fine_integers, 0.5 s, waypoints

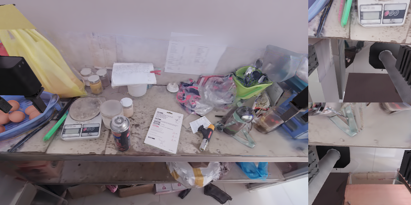R 473 -424 212, -3 2 -100, 0 -100 -2, 80. L 488 428 225, 1 -1 -100, 2 -100 1, 80. Camera 237 117 530, 67 -11 -73, -6 -99 10
47325,-42399,21183,-31210,-50,434,8000,48823,42755,22477,31322,340,204,8000

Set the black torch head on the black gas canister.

47577,-38239,19868,-31166,1685,401,6943,48848,42826,22483,31322,340,204,8000
